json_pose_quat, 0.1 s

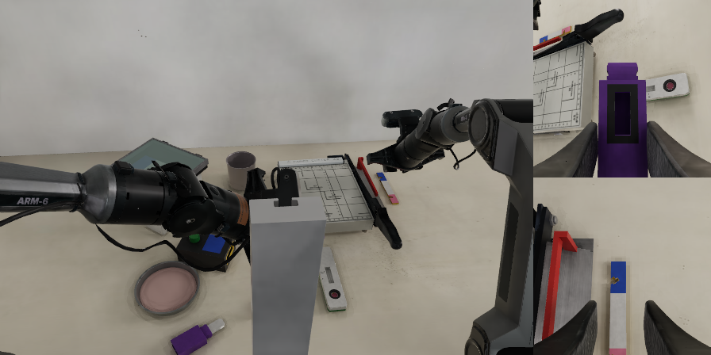R 509 -338 36, 59 0 -81, 1 -100 0, 30. L 207 -51 149, 39 -61 -69, -88 -1 -48, 31. Camera -227 20 603, 78 -7 -62, -9 -100 0
{"right": {"position": [0.509, -0.338, 0.036], "rotation": [0.000, 0.950, 0.005, 0.311], "gripper": 0.030}, "left": {"position": [0.207, -0.051, 0.149], "rotation": [0.053, 0.594, -0.703, 0.387], "gripper": 0.031}}

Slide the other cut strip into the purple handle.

{"right": {"position": [0.504, -0.336, -0.014], "rotation": [-0.002, 0.953, 0.004, 0.304], "gripper": 0.029}, "left": {"gripper": 0.000}}
